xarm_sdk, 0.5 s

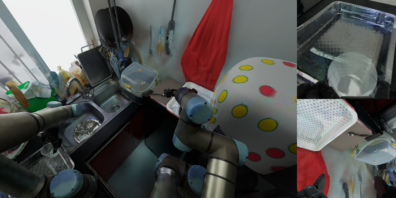R 376 -228 617, 85 1 -52, -1 100 1, 88. L 211 567 245, -63 22 -75, 32 95 1, 69. Camera -115 -70 1104, 66 -1 -75, -2 -100 0
right.set_servo_cartesian([376.5, -227.7, 617.1, 179.3, 58.4, -179.9])
right.set_gripper_position(850)
left.set_servo_cartesian([211.2, 567.5, 244.5, 179.5, -41.8, 161.5])
left.set_gripper_position(672)

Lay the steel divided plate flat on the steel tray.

left.set_servo_cartesian([210.1, 567.5, 244.3, 180.3, -41.7, 161.0])
left.set_gripper_position(847)
